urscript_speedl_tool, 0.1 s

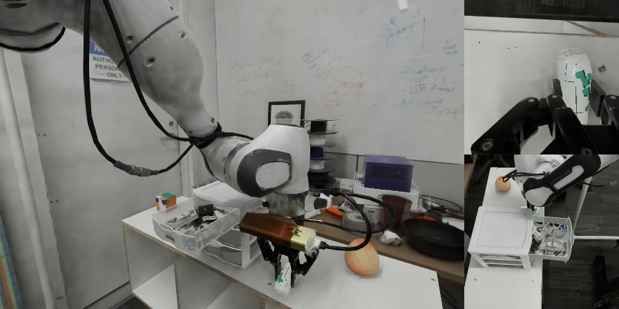R 109 378 455, 0 100 0, -82 0 57, 34. Camera 396, -1 19 98, 100 3 0

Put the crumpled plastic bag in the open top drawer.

speedl(in_tool([0.053, 0.005, -0.228, 0.01, -0.01, 0.02]), a=5)
rq_move(255)
